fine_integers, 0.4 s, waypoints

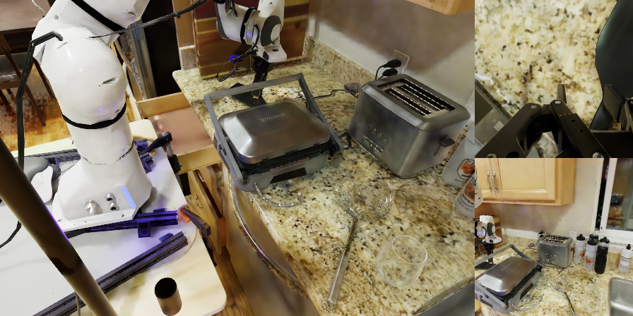R 520 296 54, -11 -1 -99, 67 74 -8, 41. Camera 38 -569 664, 31 67 -68, 91 -42 0
51961,29572,5388,-10968,-28322,771,4143

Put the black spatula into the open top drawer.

58255,26731,7480,-16304,-26796,98,4189
